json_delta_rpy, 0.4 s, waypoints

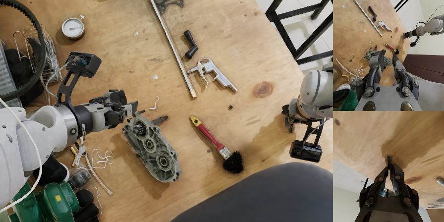R 269 -382 11, -1 -1 -100, 61 80 -1, 4. L 422 2 251, 9 -77 -63, -62 -54 58, 17. Camera 194 28 1017, 23 -11 -97, -44 -90 0

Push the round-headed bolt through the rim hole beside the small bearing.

{"right": {"position": {"x": 4.4, "y": 9.0, "z": 50.0}, "rotation": {"roll": 0.5, "pitch": 0.0, "yaw": -0.1}, "grip": 0.00}, "left": {"position": {"x": -8.8, "y": -18.0, "z": -5.0}, "rotation": {"roll": -1.5, "pitch": 7.1, "yaw": 8.3}, "grip": 0.13}}
